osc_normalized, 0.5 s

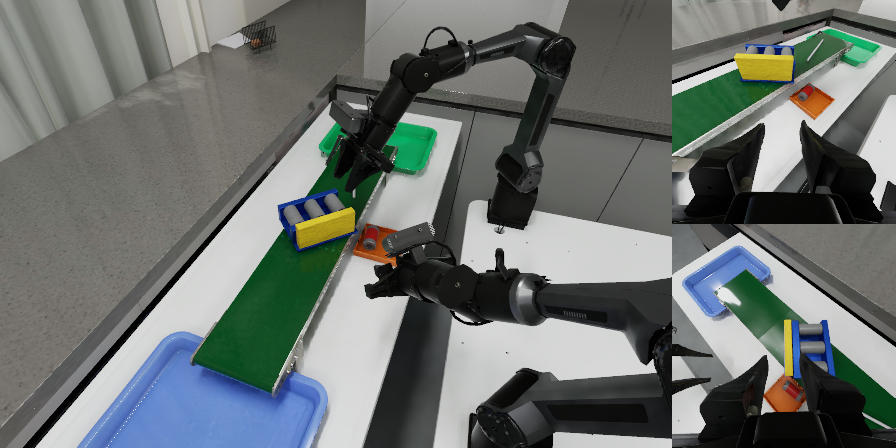R 335 -22 224, 41 43 -80, 70 -71 -3, 39. L 212 96 138, 57 -60 -56, -73 -69 -1, 39. Camera 152 588 683, 23 -70 -67, -95 -31 0

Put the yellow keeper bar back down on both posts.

[0.000, 0.001, 0.004, 0.000, 0.000, 0.000, 0.19, 0.000, 0.000, 0.000, 0.000, 0.000, 0.000, 0.20]
